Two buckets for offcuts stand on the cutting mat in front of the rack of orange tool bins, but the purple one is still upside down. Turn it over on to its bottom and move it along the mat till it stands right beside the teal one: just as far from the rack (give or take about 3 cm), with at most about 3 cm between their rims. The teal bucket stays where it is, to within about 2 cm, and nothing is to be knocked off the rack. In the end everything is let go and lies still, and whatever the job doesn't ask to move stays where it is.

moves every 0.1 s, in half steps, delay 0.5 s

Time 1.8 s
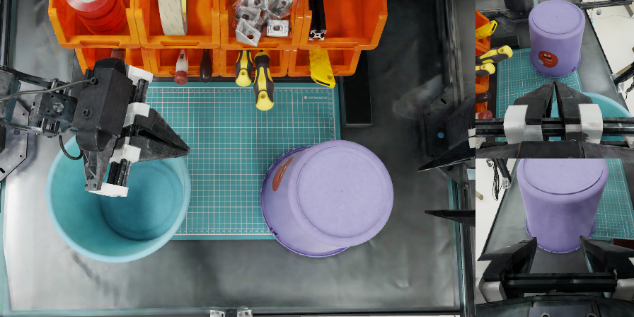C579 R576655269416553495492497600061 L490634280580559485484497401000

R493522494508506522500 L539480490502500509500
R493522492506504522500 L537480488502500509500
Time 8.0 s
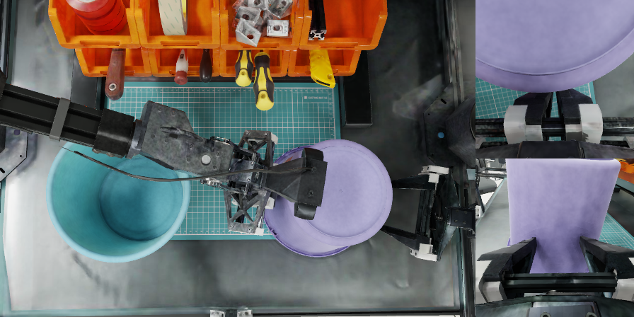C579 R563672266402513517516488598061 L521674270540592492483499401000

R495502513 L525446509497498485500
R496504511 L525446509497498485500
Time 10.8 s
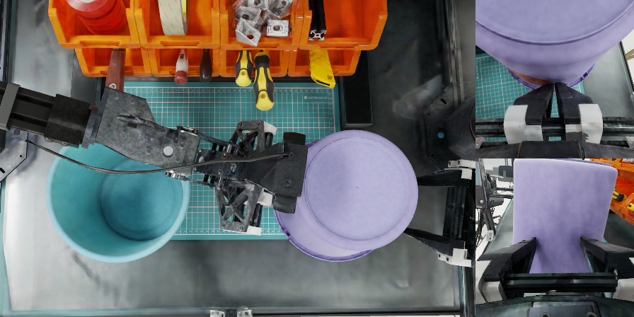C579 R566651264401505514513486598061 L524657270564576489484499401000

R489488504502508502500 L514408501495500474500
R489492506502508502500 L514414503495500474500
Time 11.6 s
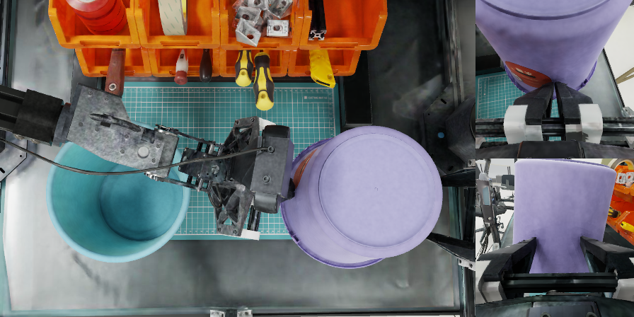C579 R567641263401501513513487598061 L525646268575565487484499401000

R491504506506508499500 L513414505501504476500
R492512507513508499500 L515414507505508475500
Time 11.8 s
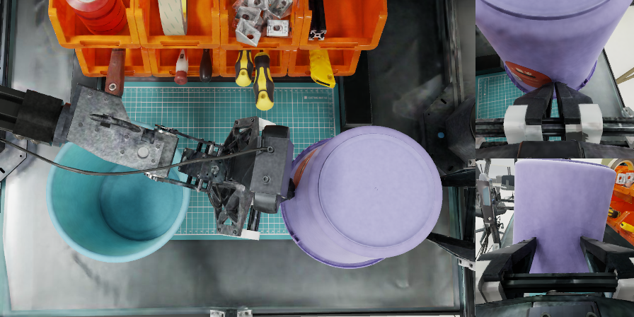C579 R567641263401501513513487598061 L525646268575565487484499401000

R492518509525508497500 L513414507516516473500
R492522507534506495500 L512414509522520472500
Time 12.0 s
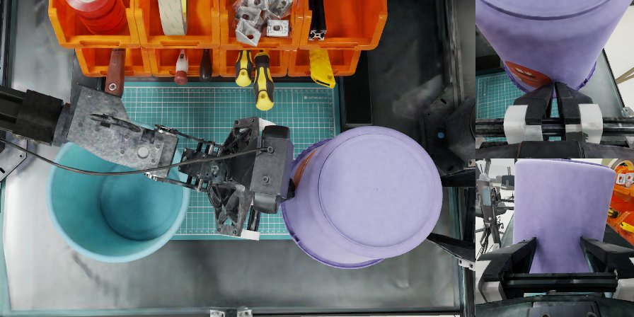C579 R567641262401501513513487598061 L525646268575565487484499401000

R490516508553506493500 L514414511537530471500
R490510508568506490500 L512416509552540468500
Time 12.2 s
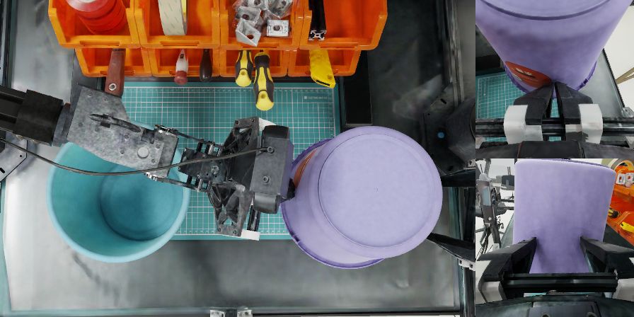C579 R567641262401501513513487598061 L525646268575565487484499401000

R490506508586506488500 L514418509571554466500
R490502508597506486500 L512418509584562463500
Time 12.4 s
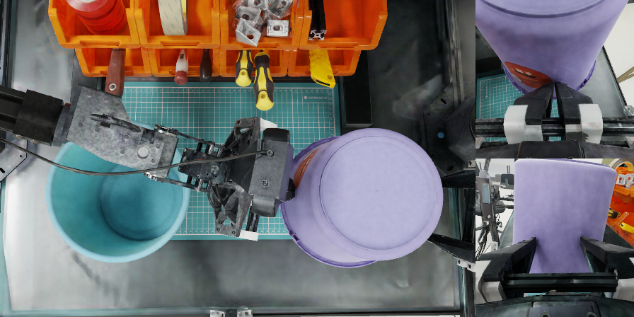C579 R567642262401501513513483598061 L525646268575564487480503402000

R491502506601506485500 L512420509588566463500
R491500506601506485500 L512420509588566463500
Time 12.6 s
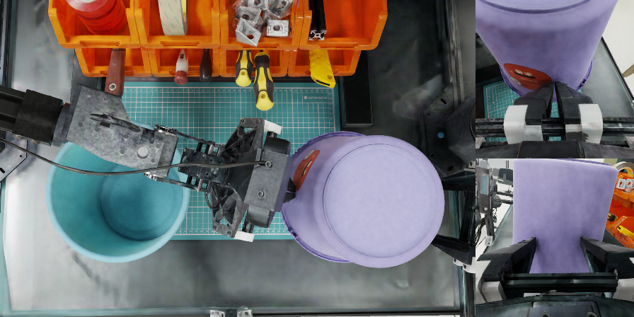C579 R567643262401501514513472595061 L525646268576564486472513405000

R491500506603506485500 L512420513579560464500
R491502506601506485500 L512422513575556467500
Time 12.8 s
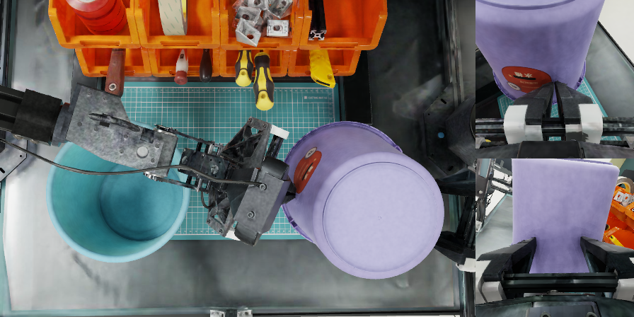C579 R568644262401501514511450586061 L525646268576564486458531415000

R491502506601506485500 L512422513560546468500
R489500506601504485500 L512422513549538470500
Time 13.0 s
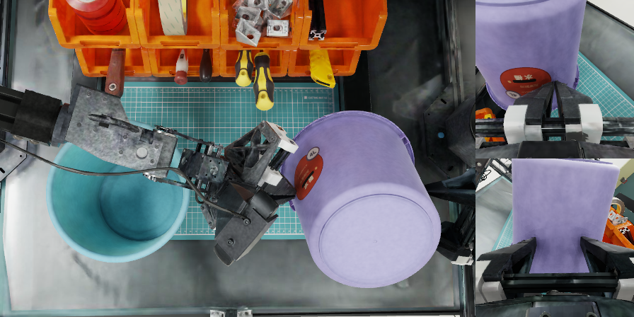C579 R568644262401501514508425566061 L526645267576564486443555439000

R489500506601506485500 L511422515526520475500
R489500506601506485500 L514422513505506477500
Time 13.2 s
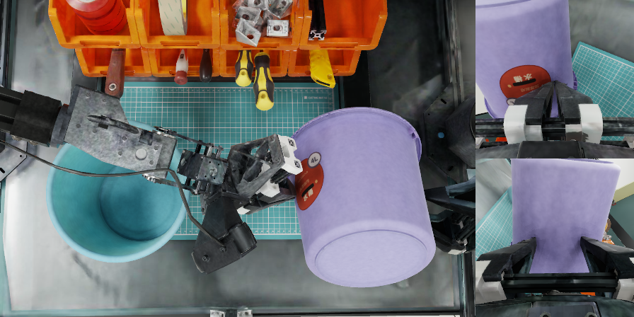C579 R568644263401501514504407537061 L526645267576563486436571472000

R489502506602506483500 L513422515478484481500
R488502508602504483500 L513426515458470487500
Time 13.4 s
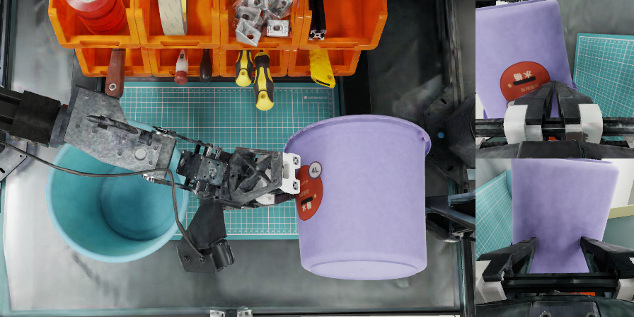C579 R568644263401501514500400505061 L525645267576564486436577503000

R489500506601504485500 L513424515439456491500
R491500506601504485500 L513426515426446494500
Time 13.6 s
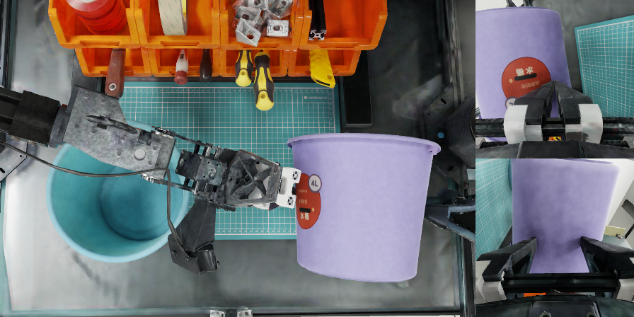C579 R568644263401501514495404472061 L525645267576564486440577522000

R491500504601504485500 L513424515415440494500
R491498502601504485500 L513424515411436495500
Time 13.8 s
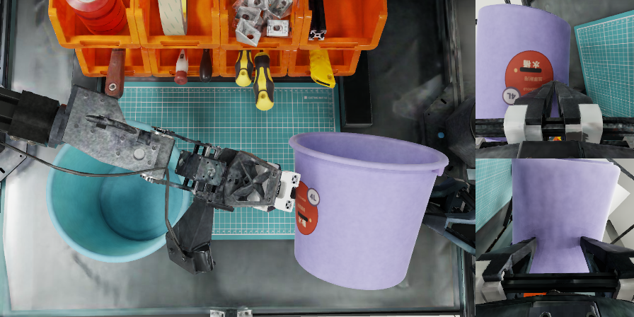C579 R568644263401501514491419442061 L525645267576563485440577523000

R491500502581502487500 L515424517428448493500
R491500502557502490500 L514424521447460491500
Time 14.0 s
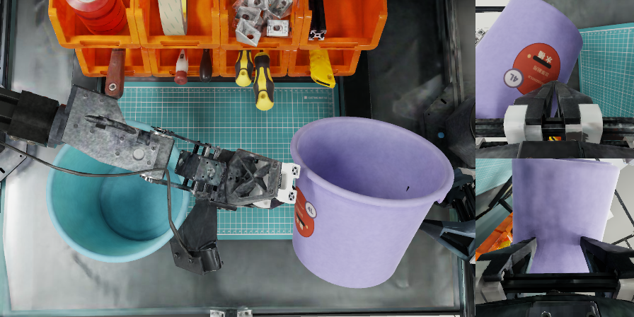C579 R568644263401501514487443419061 L525645267576563485437578506000

R494504501530502492500 L518430522459468489500
R496506499513502495500 L520432523462472488500
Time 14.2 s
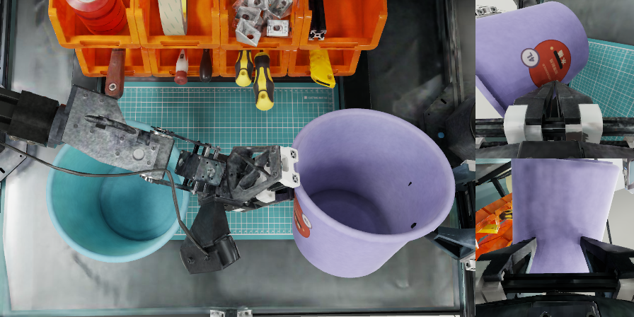C579 R567644263401501515485473405061 L525645267576563485436573477000

R496518499504504491500 L524444523465472491500
R498526498501506486500 L524454523465472492500
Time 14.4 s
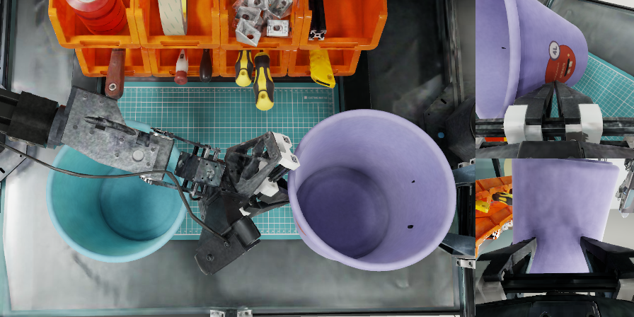C579 R567644263401501515485503401061 L525645266576563485440561448000

R500538498500508480500 L527468526466470497500
R501544496499508475500 L529478525466472497500
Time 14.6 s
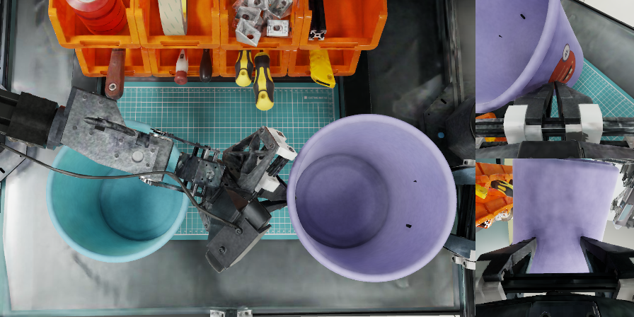C579 R567644264401502515485518403061 L525645266576563485445551433000

R499548494498508473500 L529486525467470499500
R499550494498508471500 L529484525467470499500
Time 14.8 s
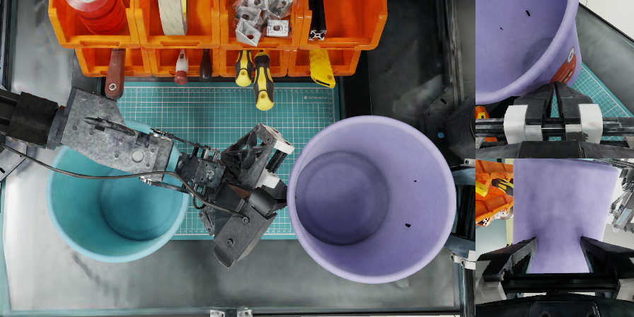C579 R567645264401503516485521403061 L525645266576563485450543425000

R497532495500506482500 L528464524479480493500
R495528495499506484500 L527460526481482492500
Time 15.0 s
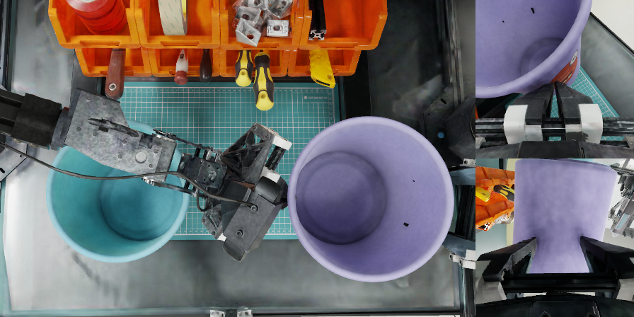C579 R568647264402507517485521403061 L525647266575564485455534417000

R495528493499504484500 L528462524481482492500
R495528493499504484500 L528462524483482492500
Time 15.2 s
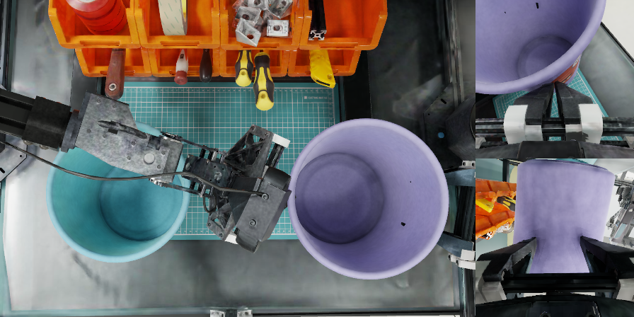C579 R568651264403515519485521403061 L526651266573566485461524411000

R495518493500504490500 L527456526488486489500
R495514493502504492500 L528450524490488488500
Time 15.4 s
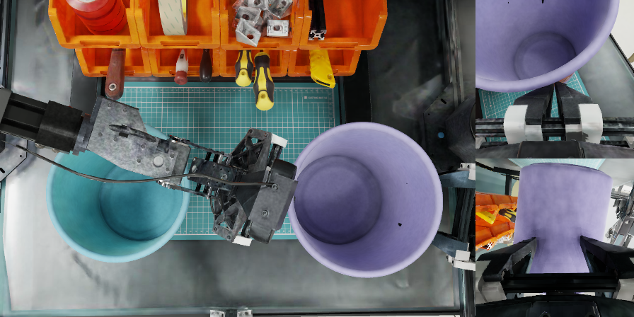C579 R569655264405523520485521404061 L526656266571569486467515407000

R493514492502502492500 L528450524490488488500
R493516492500502490500 L528452524490488488500
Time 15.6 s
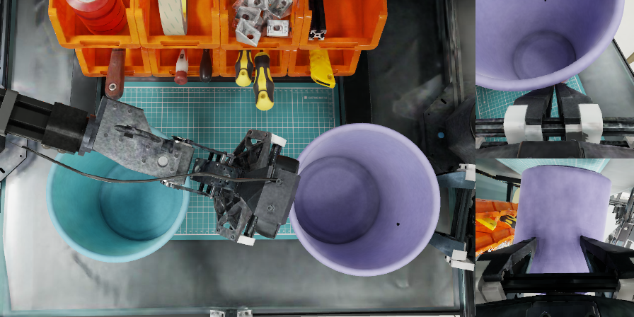C579 R569658264406527521485522404061 L526658266570570485470510405000

R493516492500502490500 L528450522490488488500
R494510491499502494500 L528444524493490486500
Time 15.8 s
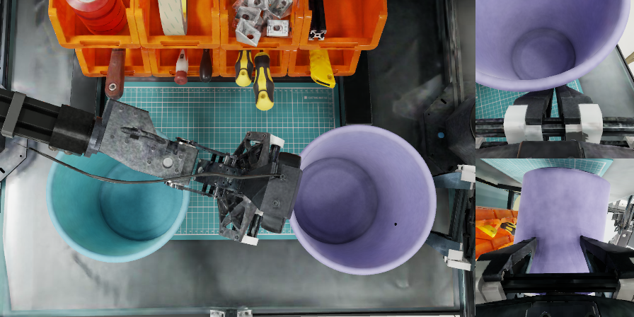C579 R569660264408532522485521404061 L526660266569571486474506404000

R494508491501502494500 L528444524493492486500
R494508491501502494500 L528444522493492486500
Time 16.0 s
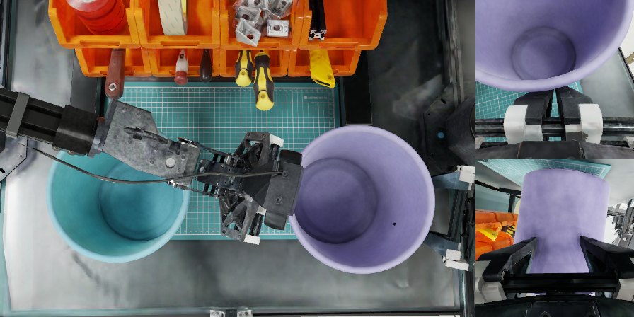C579 R570661265409534523484522404061 L526662266568572486476504403000

R494506491 L528442522495492485500
R492502490 L526438522495494485500
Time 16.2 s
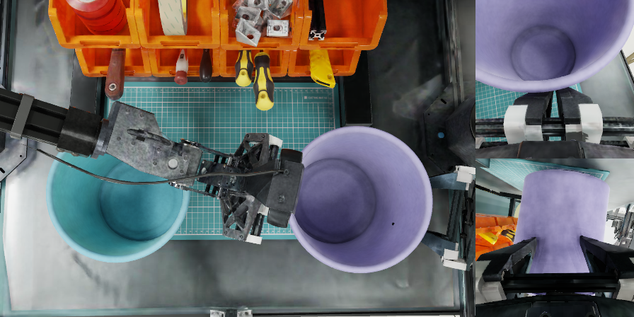C579 R570663265410537523484522404061 L526663266567573486478502402000

R492498490 L526434522497494483500
R491498492 L526434522497496483500
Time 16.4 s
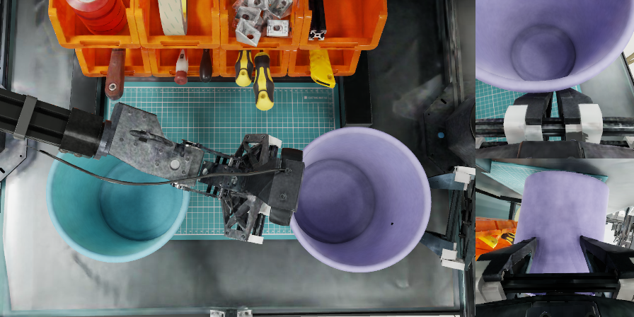C579 R570664265411539523484522404061 L526664266567573486480500402000

R492498490 L526432522497496483500
R492496490 L526432520497496483500
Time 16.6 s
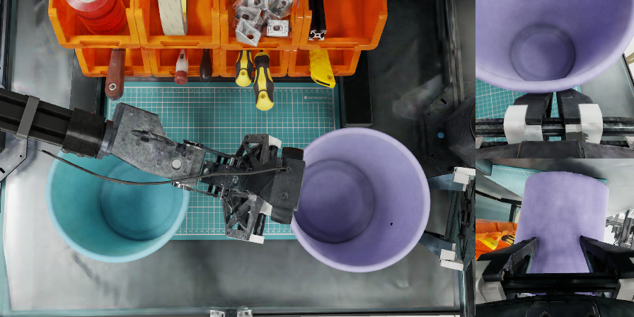C579 R570665265412541524484522404061 L527665267566573486481499402000

R492498490 L526434520497496483500
R492496488 L526432522497496483500
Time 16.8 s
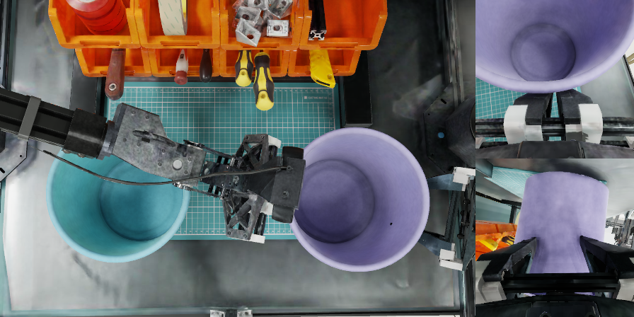C579 R570665265412541524484522404061 L527666267566574486482498402000

R492496488 L526436522497496483500
R492496488 L526432520497496483500
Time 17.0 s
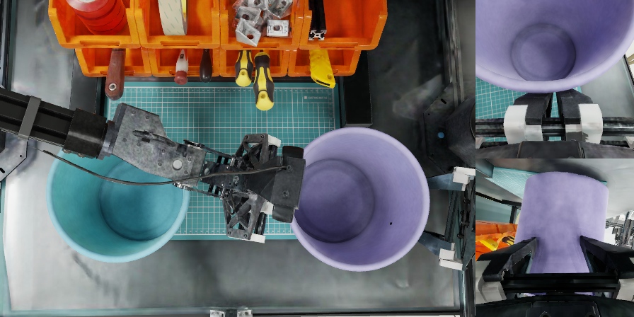C579 R570665265412541524484522404061 L527666267566574487482498402000

R498496491496498501500 L520428521497496483500
R503498497491498502500 L513426523497496483500
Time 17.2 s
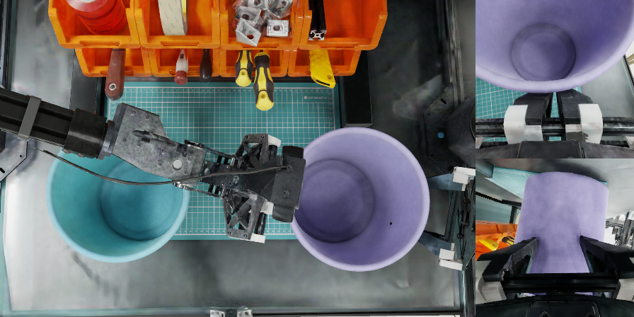C579 R570665265412541524484522404061 L527666267566574487482498402000

R507498497487498503500 L493406525497496483500
R510498500487498503500 L472388527497498483500
R503500497492496500500 L456376523497498483500
R495500495496494499500 L448380522499498487500
R491502494 L459398522500498490500
R477502495498496500500 L457398517500498490540
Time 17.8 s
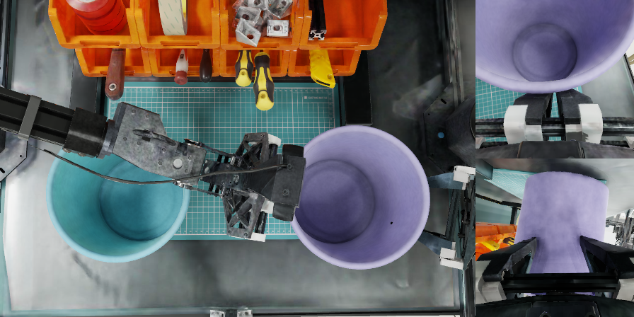C579 R570665265412541523483518403061 L527665268567573487483498402000

R466502497497494497500 L452398514500500492540
R462502498497494497500 L448392511498500489540
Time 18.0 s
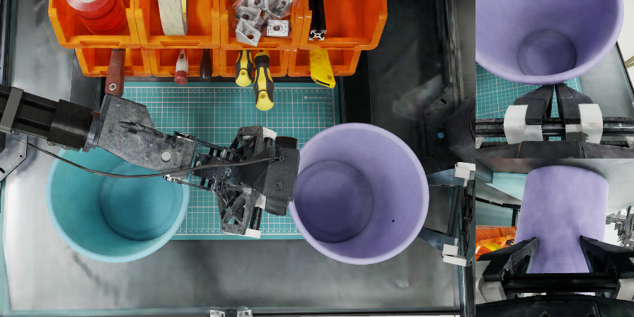C579 R571665266412541522483514403061 L524659269568572487483498402000

R458504497497492497500 L444394513498500491531
R453504498497490497500 L443394510498500489517
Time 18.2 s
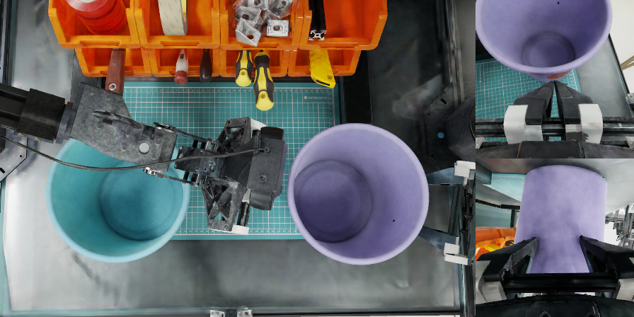C579 R571665266412542520484513402061 L520653270569571487483498401000

R449504497497490495500 L441398510500500492507
R464502496499492496500 L456418505500500492500
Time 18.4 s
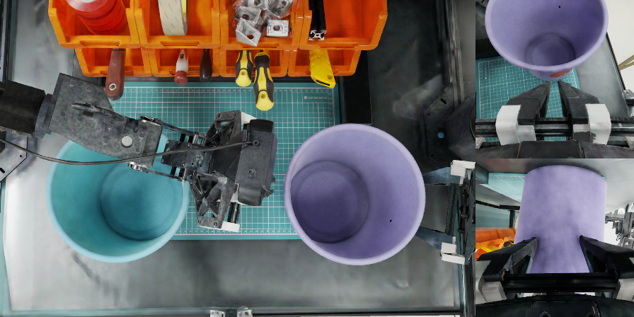C579 R569665266411542519484512402061 L517648271569571487483499401020

R460502496498490498500 L454422503500500492500
R452502494497488497500 L446416503500500492500
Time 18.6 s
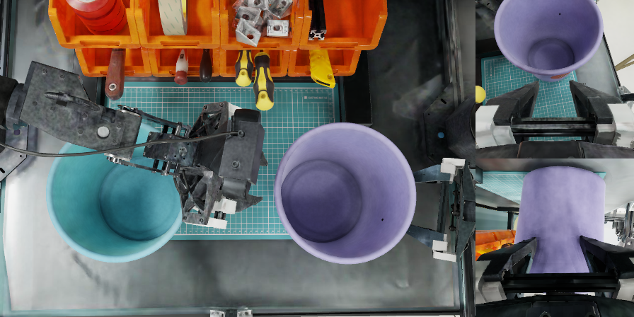C579 R565665266412543517485510402061 L513642272569571487484498401049

R449502497497490495500 L448416505498500491500
R447502499495490495500 L446422503498500491500
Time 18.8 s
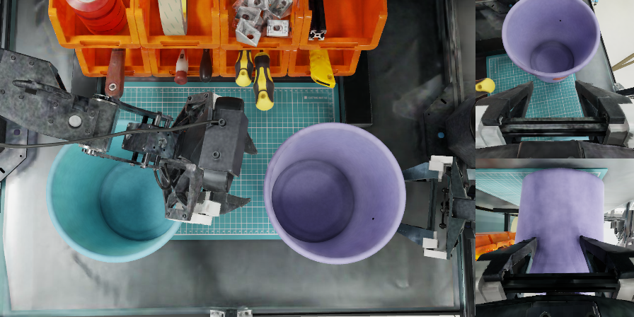C579 R561665267412544515487508401061 L509635273570571488484498401060

R444500492495488495500 L452430504498500491500
R446500493495490497500 L454436503499500494500
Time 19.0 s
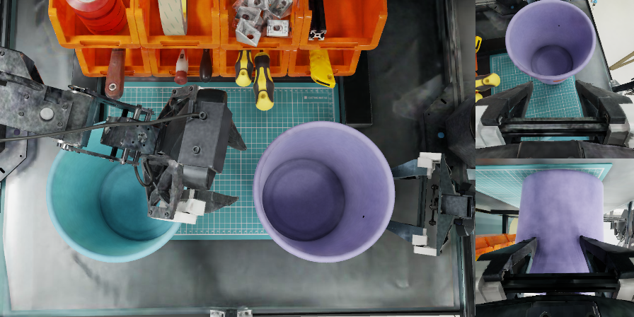C579 R558666267412545513489507401061 L505631273570571488484499401061

R462496488496492499500 L469450504499500494500
R468496487496492499500 L475454503500500492500
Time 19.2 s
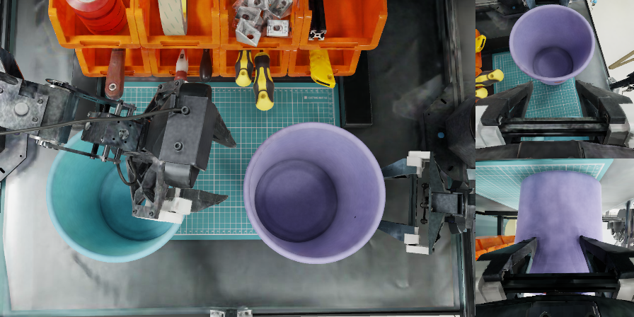C579 R554666268412546510491506401061 L501626273570571488484499401061

R468494487496494499500 L477454501498500491500
R466494489496494499500 L477456503498500491500
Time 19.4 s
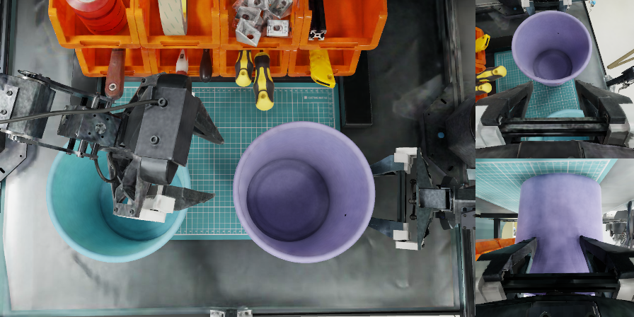C579 R550667269413548508494505400061 L498622273570570488484499401061

R468494487496494499500 L479460502497500493500
R470494485498494500500 L481460502497500493500
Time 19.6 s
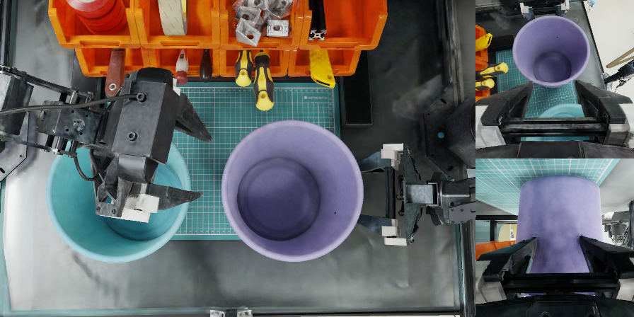C579 R546667270413549506496503400061 L495620273570571488484499401061

R476494487 L481464502497500493500
R476496487498496500500 L483460503498500491500
